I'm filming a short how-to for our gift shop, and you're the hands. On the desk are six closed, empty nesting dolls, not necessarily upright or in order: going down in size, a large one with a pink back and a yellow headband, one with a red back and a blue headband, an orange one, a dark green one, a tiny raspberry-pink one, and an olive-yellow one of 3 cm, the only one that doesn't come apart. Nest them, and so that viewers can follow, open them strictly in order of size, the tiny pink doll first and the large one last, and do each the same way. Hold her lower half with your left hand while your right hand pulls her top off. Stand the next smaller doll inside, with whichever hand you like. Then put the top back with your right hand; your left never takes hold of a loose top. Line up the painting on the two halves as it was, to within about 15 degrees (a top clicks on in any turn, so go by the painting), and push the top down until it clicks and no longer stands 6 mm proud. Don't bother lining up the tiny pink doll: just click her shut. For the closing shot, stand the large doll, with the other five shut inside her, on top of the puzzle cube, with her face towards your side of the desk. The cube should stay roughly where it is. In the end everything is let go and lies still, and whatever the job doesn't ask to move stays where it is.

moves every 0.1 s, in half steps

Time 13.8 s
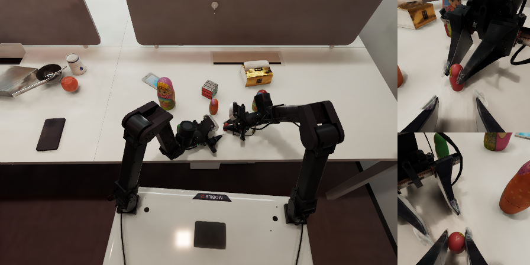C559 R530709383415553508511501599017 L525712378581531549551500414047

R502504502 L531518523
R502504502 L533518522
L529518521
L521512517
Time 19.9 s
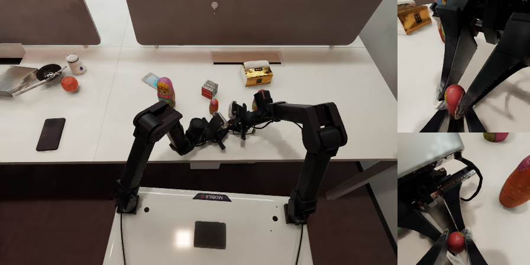C559 R532708382421560509513503599017 L535713383583528548550501413019

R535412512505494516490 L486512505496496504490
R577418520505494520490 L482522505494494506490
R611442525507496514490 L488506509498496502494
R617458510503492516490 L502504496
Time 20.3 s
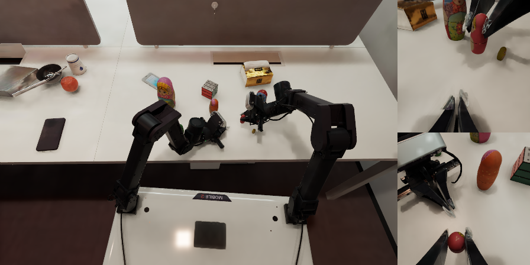C559 R551699387421560510515502599017 L532715385580532550553501415007

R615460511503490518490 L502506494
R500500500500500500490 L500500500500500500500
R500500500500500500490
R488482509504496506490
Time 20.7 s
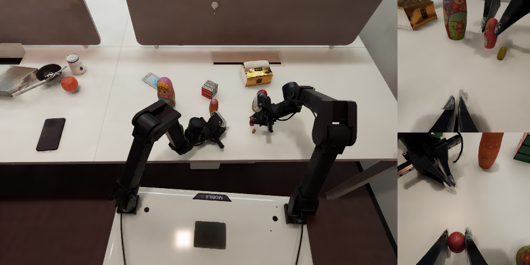C559 R560703387425566507513505599017 L532715385580532551553501415007

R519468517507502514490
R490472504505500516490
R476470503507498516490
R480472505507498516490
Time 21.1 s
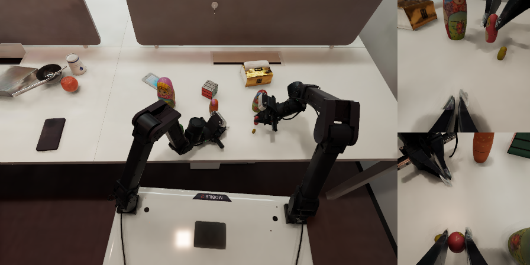C559 R563703387425566507514505599017 L532715385580532551553501415007

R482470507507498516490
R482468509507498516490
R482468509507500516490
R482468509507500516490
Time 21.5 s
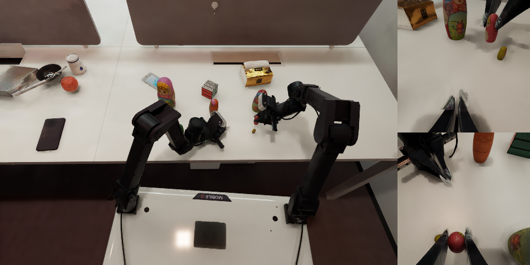C559 R563703388426566507514505599017 L532715385580532551553501415007

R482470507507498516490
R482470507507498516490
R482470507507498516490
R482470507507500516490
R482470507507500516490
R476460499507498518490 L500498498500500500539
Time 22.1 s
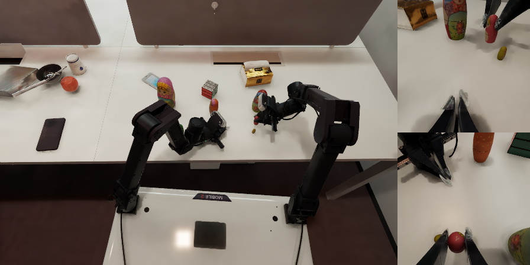C559 R563703387426566508514505599017 L532715385580532551554501416013

R470448491507498520490 L500496496500502500539
R447440483509498524490 L503498488498504500526
R427436479509496528490 L505498484498506498508
R411442486509496530490 L507498486500508498500
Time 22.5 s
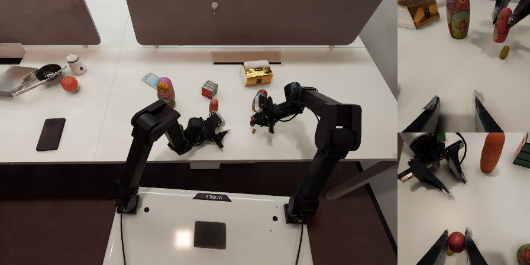C559 R556699383424564508513504599017 L531715385579532552554501416045

R408448492509498528490 L507498488500508498500
R408462498509498528490 L508498490500506498500
R408468504509496528490 L508498492
R410478506507496528490 L508498492
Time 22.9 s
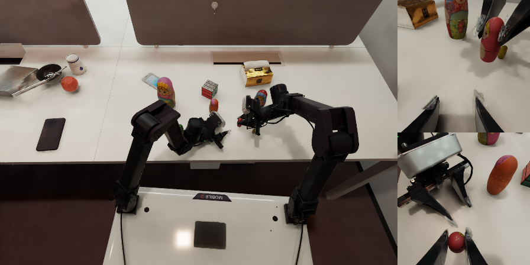C559 R542700382420560510513501599017 L531715385580532551554500416045

R412482508507494528490 L508498492
R424490508505494528490 L508498492
R436492505505494526490 L508498492
R454486502505492524490 L508498492
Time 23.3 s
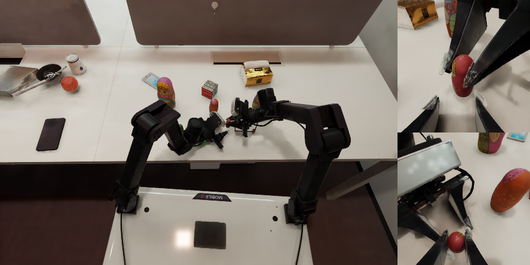C559 R532704384418556511514500599017 L531715385580532551554500416045

R464482500505492522490 L506498492
R474478497505492520490 L504498496
R478476493503490518490 L502498498
R480476493503490518490
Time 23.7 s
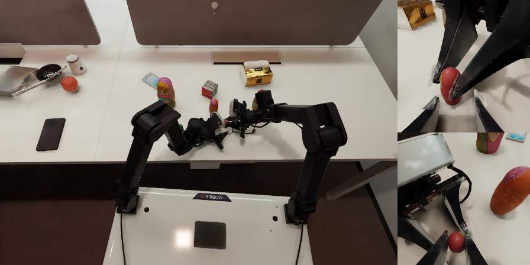C559 R531707385417554513515499599017 L532715384581532550552500415045

R482478493503490518490
R482474493503490518490
R482472491503490518490
R480470491503490518490
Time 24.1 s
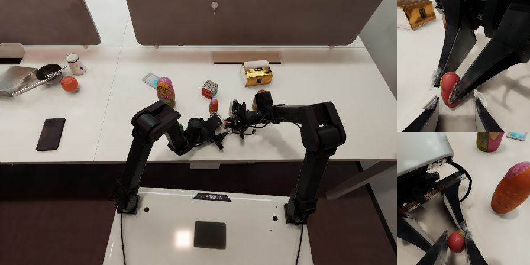C559 R530708385417554513515499599017 L532715384581532550552500415045

R480468491503490518490
R482466493503490516490
R482468491503490516490
R482468491503490516490
R482466493503490516490
R482466493503490516490
R484466493503490516490
R484466493503490516490
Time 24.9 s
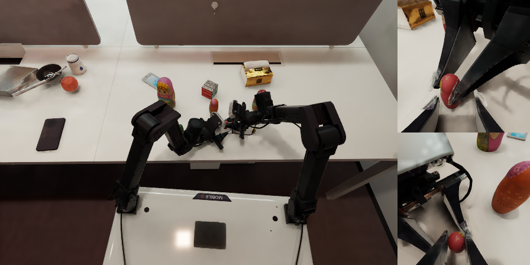C559 R530708385417554513515499599017 L532715384581532549552500415045

R482466493503490516490
R482466493503490516490
R482466493503490518490
R482466495503490518490
R482466491503488516490
R481468489503488516490
R483470485503486518490
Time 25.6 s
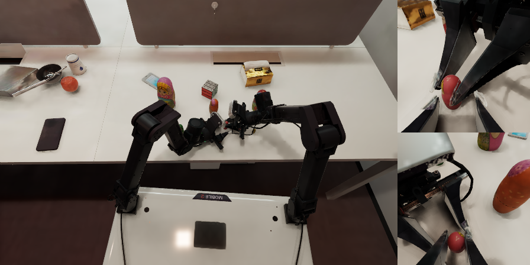C559 R530708385417554512514500599017 L532715384581532549552500415045

R483472485501486518490
R481474483501484518490
R481476485501484516490
R483472489501486516490
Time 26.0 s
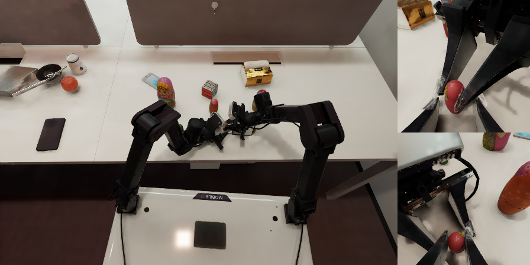C559 R530709383416554509511500599017 L532715384581532549552500415045

R484472491501488516490
R484472491501490516490
R486472491501492516490
R486472491501492516490
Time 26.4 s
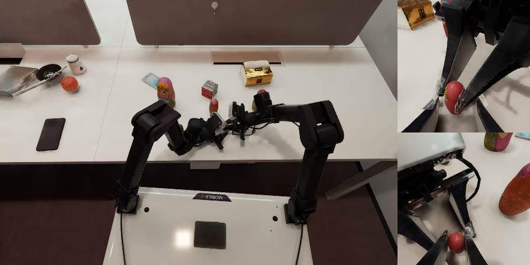C559 R530709383416553508510500600017 L532715384581532549552500415045

R486472493501492516490
R486472493501492516490
R486472493501492516490
R484472493501492516490
R486472493501492516490
R486472491501492516490
R486472491501492516490
R486472493501492514490
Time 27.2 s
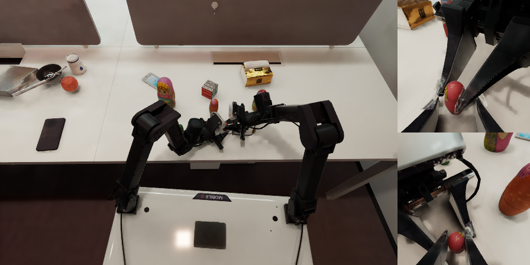C559 R530709383415553508510500600017 L532715384581532549552500415045

R486472493501492514490
R486472491501492514490
R486472493501492514490 L502500500500500500463
R486472493501492514490 L500500500500500500463
